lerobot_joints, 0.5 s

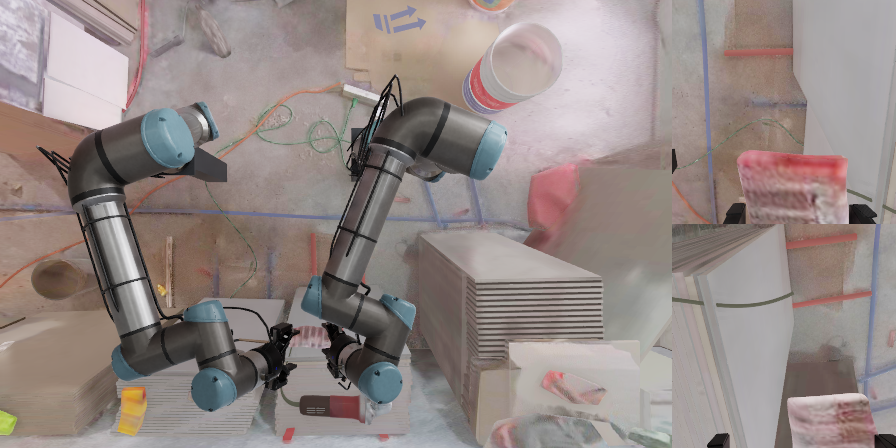R joints 110 -70 65 -96 -68 -62, 560 101 181, 4 42 -91, -100 10 0, 80. L joints 68 -85 83 -96 -108 67, 540 181 162, 0 -34 -94, 100 0 0, 61. Camera 245 186 1183, 0 2 -100, 1 100 2
{"right_j1.pos": 110.0, "right_j2.pos": -70.3, "right_j3.pos": 65.0, "right_j4.pos": -96.0, "right_j5.pos": -68.0, "right_j6.pos": -62.2, "right_grip.pos": 92, "left_j1.pos": 67.6, "left_j2.pos": -84.6, "left_j3.pos": 83.2, "left_j4.pos": -96.1, "left_j5.pos": -108.5, "left_j6.pos": 66.5, "left_grip.pos": 69}

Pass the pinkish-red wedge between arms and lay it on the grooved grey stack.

{"right_j1.pos": 112.4, "right_j2.pos": -69.3, "right_j3.pos": 63.4, "right_j4.pos": -94.0, "right_j5.pos": -67.3, "right_j6.pos": -65.6, "right_grip.pos": 93, "left_j1.pos": 67.6, "left_j2.pos": -84.6, "left_j3.pos": 83.2, "left_j4.pos": -96.1, "left_j5.pos": -108.5, "left_j6.pos": 66.5, "left_grip.pos": 23}
